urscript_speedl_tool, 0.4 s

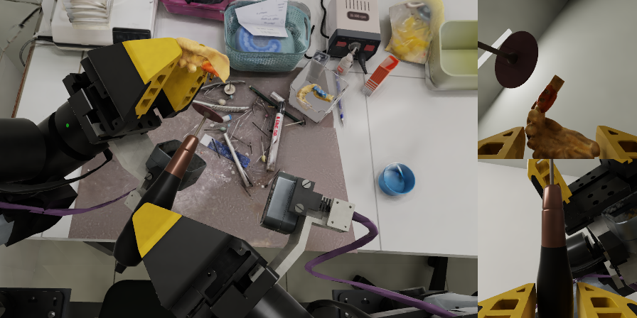R -36 282 58, -74 -5 67, 7 99 15, 24. L -22 271 195, 77 -58 27, 41 77 50, 46. Camera 681, 8 93 36, 100 -9 0

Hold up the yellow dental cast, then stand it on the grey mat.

speedl(in_tool([0.012, -0.002, 0.021, 0.00, 0.04, 0.00]), a=5) # right
rq_move(255) # right
speedl(in_tool([0.000, 0.000, 0.000, 0.00, 0.00, 0.00]), a=5) # left
rq_move(254) # left
